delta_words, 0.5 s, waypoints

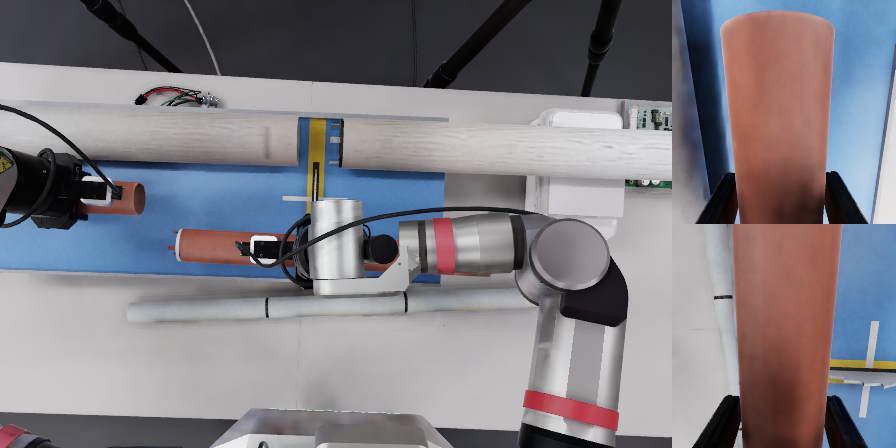R -20 879 -61, -16 98 -8, 4 8 100, 57. L -414 882 34, 16 98 -10, -4 -9 -100, 57. Camera 1095, 2 100 -2, 100 -2 0

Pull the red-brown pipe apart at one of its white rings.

R left 25 down 6 near 8 tipaway 0 close 41 L left 28 down 6 near 1 tipaway 0 close 41
